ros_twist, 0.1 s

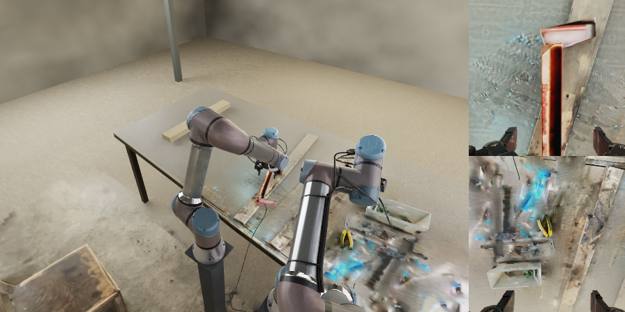R 373 -261 478, 49 0 -87, -2 100 -1, 87. L 550 243 107, 0 0 -100, 32 -95 0, 87. Camera -516 -347 1220, 62 48 -62, 61 -79 0

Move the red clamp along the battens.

right_twist: {linear: {x: 0.000, y: 0.000, z: 0.000}, angular: {x: 0.00, y: 0.00, z: 0.00}}
right_gripper: {position: 0.088}
left_twist: {linear: {x: 0.000, y: 0.000, z: 0.000}, angular: {x: 0.00, y: 0.00, z: 0.00}}
left_gripper: {position: 0.085}
